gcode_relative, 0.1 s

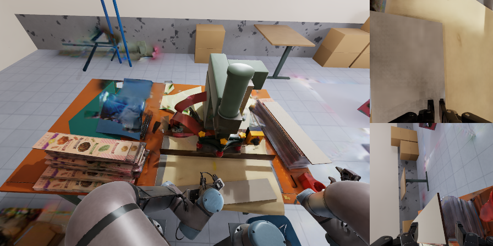R 258 -639 236, 88 -30 -38, -36 12 -93, 57. L 229 -24 44, 45 3 -89, 89 6 46, 10. Camera -87 72 920, 68 1 -73, 4 -100 2

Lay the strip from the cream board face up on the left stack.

T1 G91 G1 X0.0 Y0.0 Z0.0 A0.0 B0.0 C0.0 S57.5
T2 G91 G1 X-4.2 Y-4.2 Z0.2 A0.0 B-0.2 C0.0 S16.0
